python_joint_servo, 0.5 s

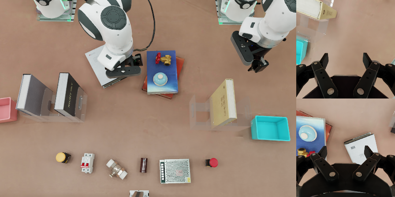R joints 27 25 19 -96 -8 118 41, 468 -68 209, -2 -1 -100, 13 -99 1, 88. L joints -9 -12 -5 -135 2 121 55, 447 423 262, -3 5 -100, -94 -34 1, 78. Camera 868 37 1045, -31 -1 -95, -2 100 0
right.servo_j([0.476, 0.438, 0.337, -1.676, -0.143, 2.053, 0.717])
right.gripper.move(0.088)
left.servo_j([-0.153, -0.216, -0.079, -2.359, 0.036, 2.109, 0.955])
left.gripper.move(0.078)

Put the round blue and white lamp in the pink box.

right.servo_j([0.616, 0.669, 0.327, -1.406, -0.213, 2.014, 0.823])
left.servo_j([-0.206, -0.284, -0.071, -2.489, -0.004, 2.200, 1.165])
